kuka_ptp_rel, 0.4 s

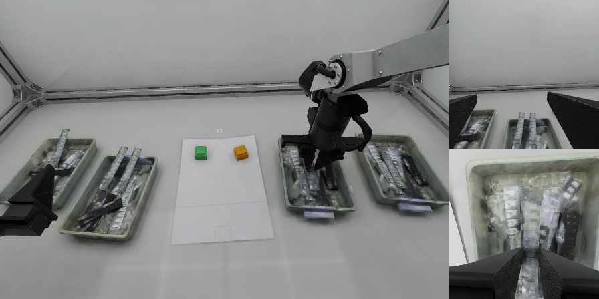R joints 11 113 76 -51 1 19, 356 -225 46, 1 0 -100, -12 -99 0, 19. L joints -2 1 1 1 1 0, 240 284 206, 100 -5 0, -5 -100 1, 88. Camera 35 -21 456, 69 0 -73, -3 -100 -3

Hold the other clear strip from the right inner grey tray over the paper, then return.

R: PTP_REL {A1 -0.06, A2 0.16, A3 -0.72, A4 1.06, A5 -0.12, A6 0.30}
R: GRIP(32.1)
